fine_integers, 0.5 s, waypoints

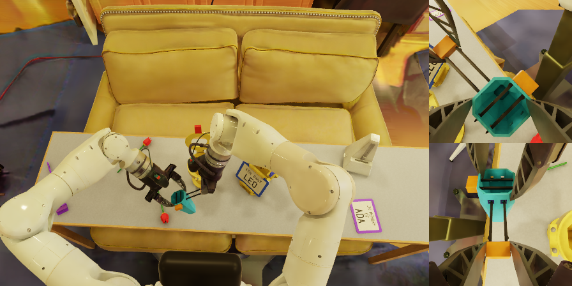R 363 23 431, -30 28 -91, 96 10 -28, 24. L 342 119 397, -32 -62 -72, -84 54 -10, 62. Camera 12 -34 1450, 46 2 -89, 4 -100 -1
36305,2266,43081,-18620,-19820,-66,2436,34227,11869,39714,11334,-21745,5790,6199

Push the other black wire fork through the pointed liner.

35370,6063,41263,-18609,-19823,-101,0,34280,11902,39704,11344,-21744,5788,2073
